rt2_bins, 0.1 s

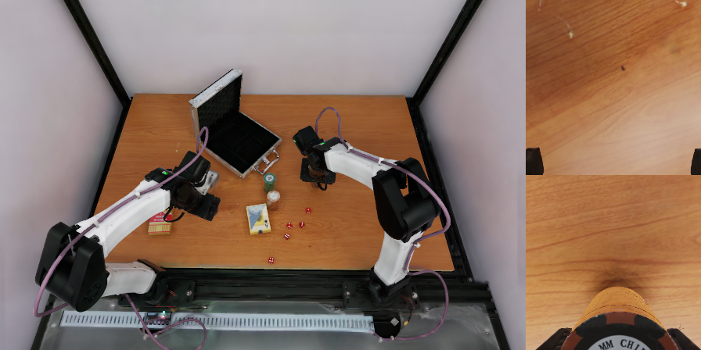R 352 -158 68, 34 -13 -93, -17 -98 7, 39. L 226 187 98, 24 -14 -96, -37 -93 5, 67. Camera -175 4 934, 52 1 -85, 1 -100 -1

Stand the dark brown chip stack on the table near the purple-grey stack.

0 125 118 128 128 129 131 255 130 117 129 127 126 120 65
